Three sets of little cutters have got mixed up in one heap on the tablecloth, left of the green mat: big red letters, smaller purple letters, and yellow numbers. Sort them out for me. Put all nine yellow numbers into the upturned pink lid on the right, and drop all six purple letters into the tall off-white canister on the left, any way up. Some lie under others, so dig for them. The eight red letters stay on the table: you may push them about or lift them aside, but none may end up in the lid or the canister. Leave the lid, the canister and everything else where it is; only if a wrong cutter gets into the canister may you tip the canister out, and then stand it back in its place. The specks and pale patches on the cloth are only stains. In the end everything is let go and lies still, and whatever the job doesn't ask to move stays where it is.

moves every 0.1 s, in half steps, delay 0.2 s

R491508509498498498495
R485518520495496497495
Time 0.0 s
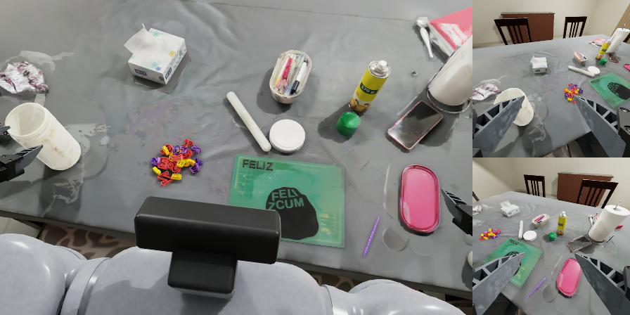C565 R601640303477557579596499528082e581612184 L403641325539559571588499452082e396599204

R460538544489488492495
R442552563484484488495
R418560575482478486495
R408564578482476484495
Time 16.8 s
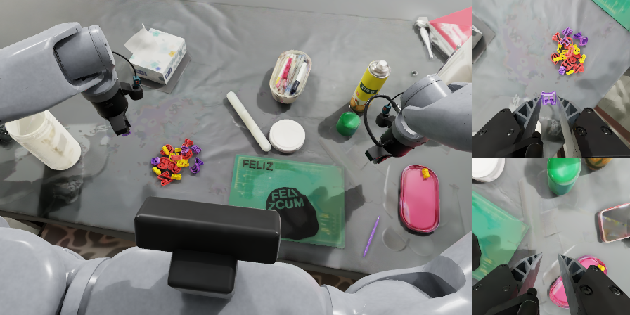C565 R585698341498600503590500544025e597579286 L428678353501600498546497411024e387594292

R358506508500488502500 L402412508504470501500
R356506511502490502500 L398416505504470501500
R354506509502488502500 L387438504504472501500
R356506509500488502500 L381458503502472500500
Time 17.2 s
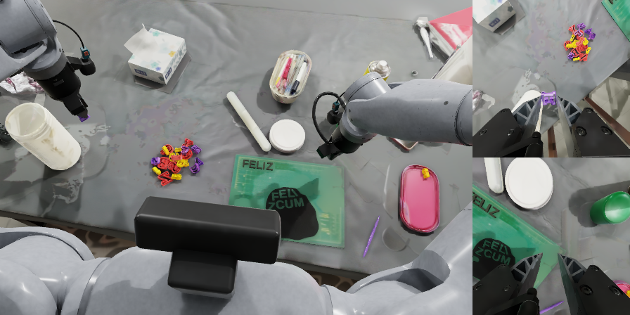C565 R557699344497600506587500549025e589580294 L408661353500600498562499422024e383584283

R356508511502488502500 L387480500502474500500
R358508512504488501500 L397492501502476500500
R356506509502488502500 L429498500500484500500
R356506511502488502500 L454500501500490500500e502484498
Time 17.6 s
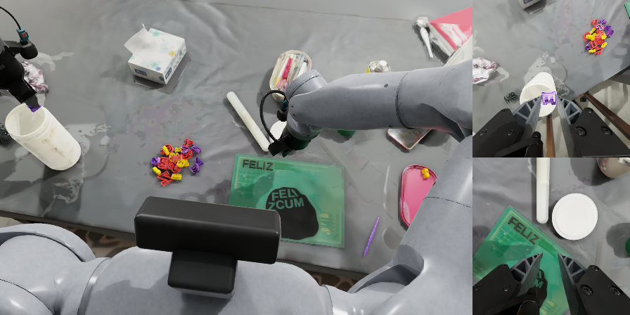C565 R528700347495600507584501554025e574582305 L386655353501600499575499434024e380583277

R356506511502488502500e412534535 L480500499e504480499
R356506511502490502500e409540527 L488496500
R353508507503490504500 L498496502
R353508507505488503500
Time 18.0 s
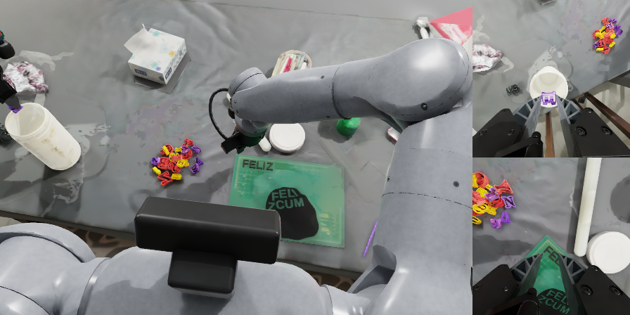C565 R500700350493599508581500559025e556588312 L380656353501600499578499438024e380582277

R353508507502490502500
R352506507502490502500 Le507476503
R361512506505490503500 Le508472503
R371518502503492504500 L494496499
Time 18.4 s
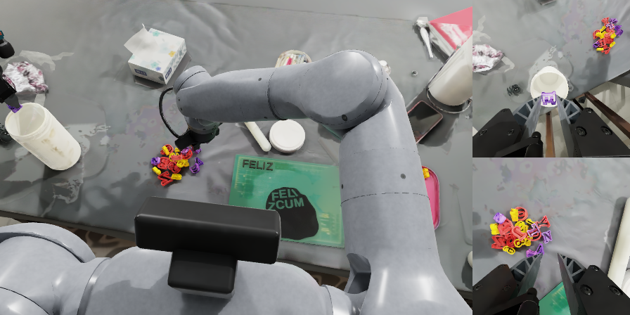C565 R472701354491599511577500564025e536596313 L381656353502600500578498438024e381581277

R411522499
R443524496
R477516497
R491506495 Le506480501
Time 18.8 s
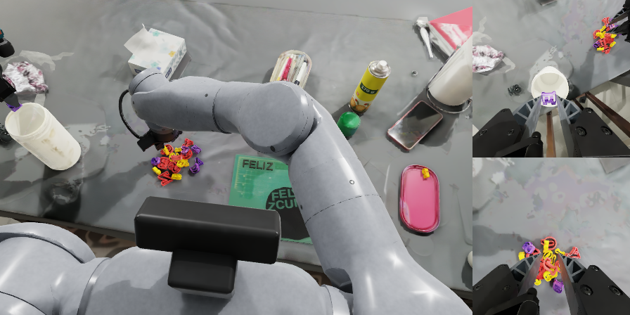C565 R453705355489599511575500567025e520604309 L380655353501600499578499438024e381578277

Le506482501
L496498501
hold
hold
